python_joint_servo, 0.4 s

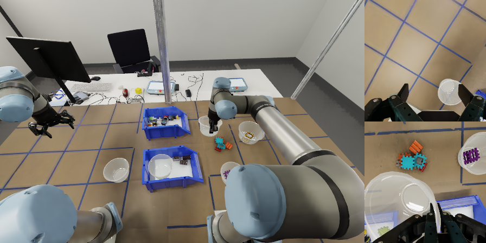R joints 86 -89 104 -102 -89 88, 477 -265 230, -7 3 -100, -100 4 7, 7. L joints -60 -78 -100 -89 90 -1, 425 472 348, 4 2 -100, 52 -85 0, 90. Camera -48 -67 901, 67 -4 -74, -6 -100 0
right.servo_j([1.499, -1.559, 1.815, -1.776, -1.547, 1.541])
right.gripper.move(0.007)
left.servo_j([-1.041, -1.360, -1.743, -1.556, 1.573, -0.012])
left.gripper.move(0.090)

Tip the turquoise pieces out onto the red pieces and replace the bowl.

right.servo_j([1.778, -1.315, 1.546, -1.874, -1.522, 1.432])
